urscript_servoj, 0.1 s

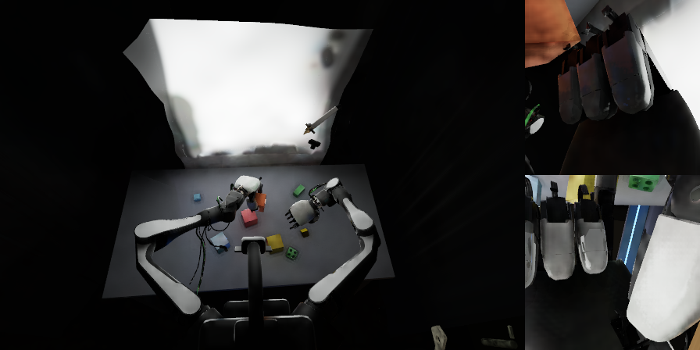R joints -37 -72 107 -102 94 -21, 381 -215 51, -41 -13 -90, 30 -95 0, 49, tips 39 112 70, 42 37 76, 26 76 4, 40 74 -8, 53 73 -26. L joints 16 -79 62 -96 -34 143, 462 -21 134, -17 -73 -66, 97 -24 1, 50, tips 35 -110 72, 35 -34 76, 20 -73 12, 33 -72 -2, 47 -71 -15. Camera -119 -6 1283, 53 -3 -85, -6 -100 0
servoj([-0.6504, -1.2555, 1.8746, -1.7730, 1.6350, -0.3746]) # right
rq_move(125) # right
set_thumb([0.039, 0.112, 0.070]) # right
set_index([0.042, 0.037, 0.076]) # right
set_middle([0.026, 0.076, 0.004]) # right
set_ring([0.040, 0.074, -0.008]) # right
set_little([0.053, 0.073, -0.026]) # right
servoj([0.2829, -1.3785, 1.0764, -1.6817, -0.5882, 2.4922]) # left
rq_move(119) # left
set_thumb([0.035, -0.110, 0.072]) # left
set_index([0.035, -0.034, 0.076]) # left
set_middle([0.020, -0.073, 0.012]) # left
set_ring([0.033, -0.072, -0.002]) # left
set_little([0.047, -0.071, -0.015]) # left

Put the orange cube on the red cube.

rq_move(130) # right
set_thumb([0.038, 0.112, 0.070]) # right
set_index([0.042, 0.038, 0.076]) # right
servoj([0.2961, -1.2836, 0.9816, -1.6706, -0.5970, 2.4815]) # left
rq_move(247) # left
